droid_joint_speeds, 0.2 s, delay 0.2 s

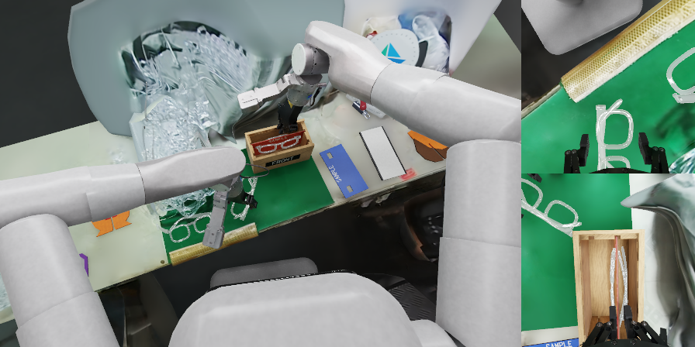R joints 103 17 -128 -59 52 16 62, 524 -102 142, -3 22 -98, 99 13 0, 9. L joints -94 24 117 -97 21 -35 -53, 353 45 46, -2 -8 -100, 40 91 -8, 62. Camera 119 20 844, 37 -5 -93, -15 -99 0

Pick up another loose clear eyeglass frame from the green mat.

[0.00, 0.00, 0.00, 0.00, 0.00, 0.00, 0.00, 0.88, 0.08, -0.03, 0.02, 0.05, 0.08, 0.02, 0.05, 0.12]
